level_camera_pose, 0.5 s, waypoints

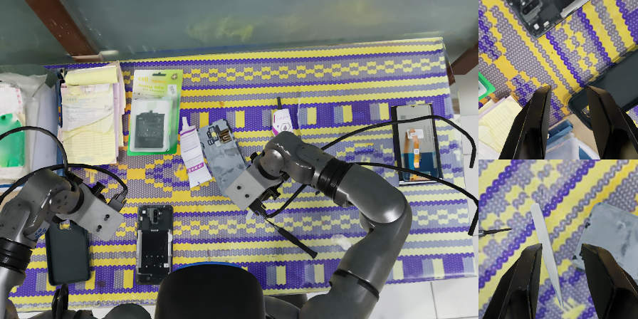R 28 888 126, -28 91 -30, -70 2 71, 31. L -259 818 83, 11 99 -8, -55 0 -83, 28. Camera 937, 0 98 21, 100 0 0
R507722282472591470430502571031 L435704271511599492445500417028

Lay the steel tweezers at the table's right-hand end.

R510722278480591465415501552030 L435704271512599492445500417030
